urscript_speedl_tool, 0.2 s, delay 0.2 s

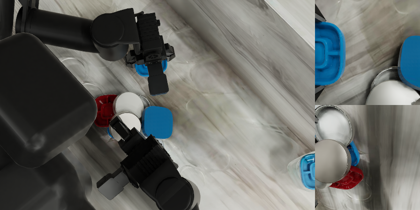R -74 1111 115, -28 85 45, -62 -52 59, 106. L -20 1153 318, 0 100 0, -98 0 -20, 89. Camera 1201, 0 99 17, 100 0 0

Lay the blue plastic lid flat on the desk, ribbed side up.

speedl(in_tool([0.004, 0.002, 0.122, 0.12, 0.40, 0.02]), a=5) # right
rq_move(0) # right
speedl(in_tool([-0.007, -0.011, 0.133, 0.03, -0.02, 0.01]), a=5) # left
rq_move(76) # left
